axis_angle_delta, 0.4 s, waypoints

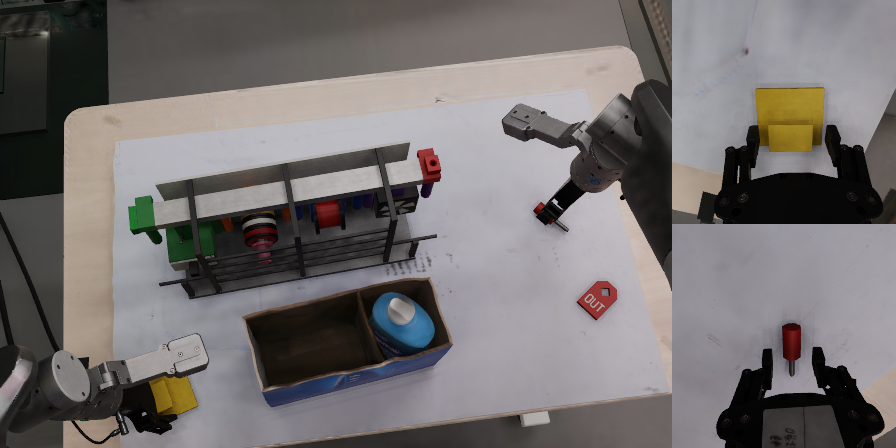R 534 -390 46, 7 5 -100, 64 -77 0, 36. L 332 210 31, 8 -27 -96, -96 -29 0, 59. Camera 175 -16 1030, 35 -5 -93, -13 -99 0

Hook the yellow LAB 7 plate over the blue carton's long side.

right position: 0.0 0.0 0.0; gripper: 3.6
left position: 0.1 0.2 -1.1; rotation: 0.95 -0.31 -0.10 0.3; gripper: 5.8
